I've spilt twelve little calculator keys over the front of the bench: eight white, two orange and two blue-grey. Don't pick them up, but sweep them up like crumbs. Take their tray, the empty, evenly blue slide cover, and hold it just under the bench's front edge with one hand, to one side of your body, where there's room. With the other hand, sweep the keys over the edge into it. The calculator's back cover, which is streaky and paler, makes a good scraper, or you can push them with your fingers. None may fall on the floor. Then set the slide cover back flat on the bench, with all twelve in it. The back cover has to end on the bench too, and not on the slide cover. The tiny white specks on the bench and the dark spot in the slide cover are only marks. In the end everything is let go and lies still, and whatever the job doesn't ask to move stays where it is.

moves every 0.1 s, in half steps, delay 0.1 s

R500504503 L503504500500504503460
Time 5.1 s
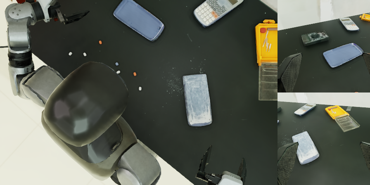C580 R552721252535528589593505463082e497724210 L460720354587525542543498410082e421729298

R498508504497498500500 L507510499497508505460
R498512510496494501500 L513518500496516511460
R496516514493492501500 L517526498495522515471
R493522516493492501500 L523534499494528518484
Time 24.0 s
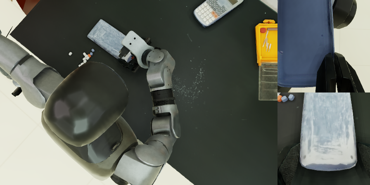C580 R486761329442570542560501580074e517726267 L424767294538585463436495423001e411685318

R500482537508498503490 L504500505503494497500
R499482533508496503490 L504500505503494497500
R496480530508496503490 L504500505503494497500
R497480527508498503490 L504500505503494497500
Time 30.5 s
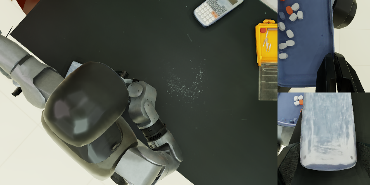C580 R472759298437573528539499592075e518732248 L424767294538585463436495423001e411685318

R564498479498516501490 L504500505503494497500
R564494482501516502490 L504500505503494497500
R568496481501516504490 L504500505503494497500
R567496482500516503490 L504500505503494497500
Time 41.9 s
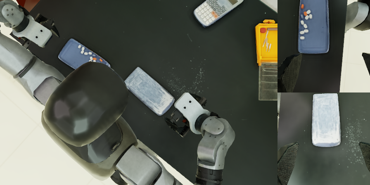C580 R521739281449572546568501574081e535708218 L434738323543584468444497417081e418666315

hold
hold
hold
hold
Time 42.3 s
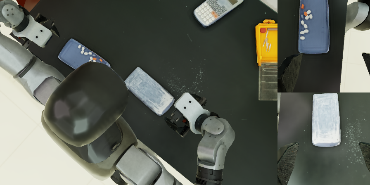C580 R521739281449572546568501574081e535708218 L434738323543584468444497417081e418666315

hold
hold
hold
hold
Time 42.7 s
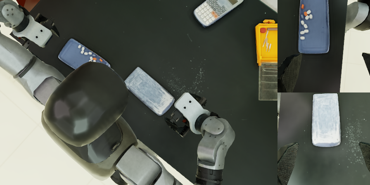C580 R521739281449572546568501574081e535708218 L434738323543584468444497417081e418666315

done
